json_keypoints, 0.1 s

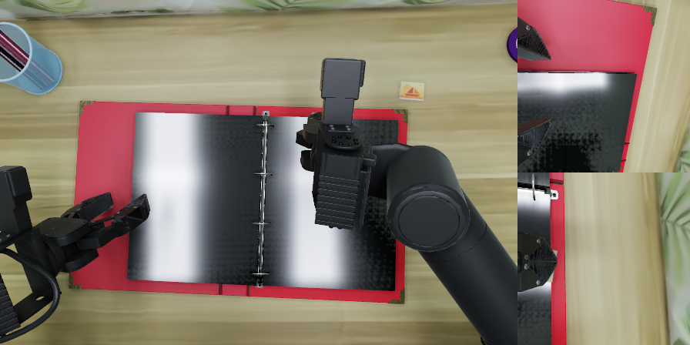R 431 -86 30, 44 0 -90, -6 -100 -2, 0. L 301 230 54, 42 -36 -83, -4 -93 38, 70. Camera 308 -8 720, 6 4 -100, 0 -100 -4
{"right": {"points": [378.0, -85.7, 138.2, 431.1, -76.2, 30.5, 429.9, -96.2, 30.1]}, "left": {"points": [250.7, 273.5, 153.8, 299.4, 188.5, 71.0, 303.3, 272.2, 36.9]}}

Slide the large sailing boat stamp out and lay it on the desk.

{"right": {"points": [380.3, -88.4, 137.4, 432.7, -75.7, 29.8, 432.8, -95.7, 29.3]}, "left": {"points": [250.7, 273.3, 154.0, 299.5, 188.6, 71.1, 303.3, 272.2, 37.1]}}
